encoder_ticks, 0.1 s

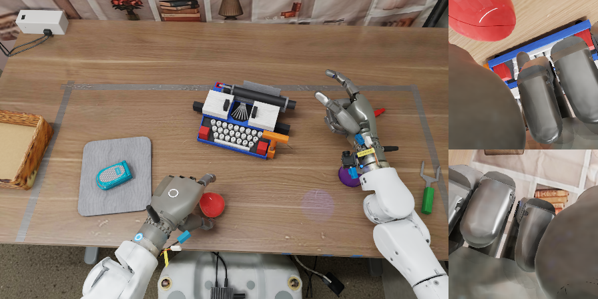R joints -56 -34 -19 -84 38 19 0, 624 -195 180, 45 89 7, -84 39 38, 95, tips -78 -111 229, -76 -226 228, -30 -138 134, -6 -138 134, 8 -149 123. L joints 64 57 49 -135 53 36 -1, 396 62 56, 21 -21 -96, 98 3 20, 81, tips -77 120 222, -80 219 221, -35 150 122, -17 156 123, 5 158 114. Camera 182 13 778, 44 1 -90, 1 -100 -1
1406,1660,1836,1089,2480,2262,2047,95,-78,-111,229,-76,-226,228,-30,-138,134,-6,-138,134,8,-149,123,2772,2700,2600,513,2646,2461,2035,81,-77,120,222,-80,219,221,-35,150,122,-17,156,123,5,158,114

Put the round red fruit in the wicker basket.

1406,1660,1836,1089,2480,2262,2047,95,-78,-111,229,-76,-226,228,-30,-138,134,-6,-138,134,8,-149,123,2771,2691,2607,531,2645,2453,2045,80,-77,120,222,-80,219,221,-35,150,122,-17,156,123,5,158,114
